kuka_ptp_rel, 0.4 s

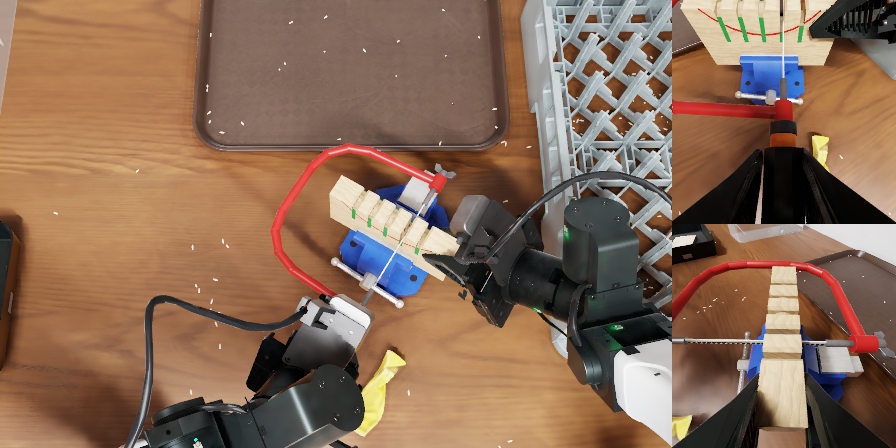R joints 14 75 21 16 -39 -26, 276 -79 115, 46 75 -47, 86 -52 1, 27. L joints -67 57 25 -17 -23 -26, 173 33 119, 62 -39 -68, -52 -85 1, 24. Camera 27 29 897, 34 1 -94, 0 -100 -1

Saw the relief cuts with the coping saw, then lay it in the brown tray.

R: GRIP(0.0)
L: PTP_REL {A1 6.70, A2 11.23, A3 6.30, A4 6.46, A5 4.12, A6 5.44}
L: GRIP(0.0)
